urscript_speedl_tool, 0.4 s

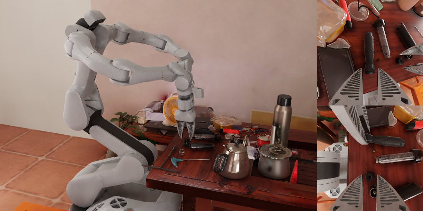R 144 793 1702, 7 98 20, 93 1 -37, 40. L 179 792 1837, 12 93 -33, -48 -24 -84, 44. Camera 827, 0 34 94, 100 0 0

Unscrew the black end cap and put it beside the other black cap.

speedl(in_tool([-0.023, -0.016, -0.141, -0.02, 0.00, 0.01]), a=5) # right
rq_move(155) # right
speedl(in_tool([-0.002, 0.000, -0.135, -0.01, -0.02, 0.01]), a=5) # left
rq_move(148) # left
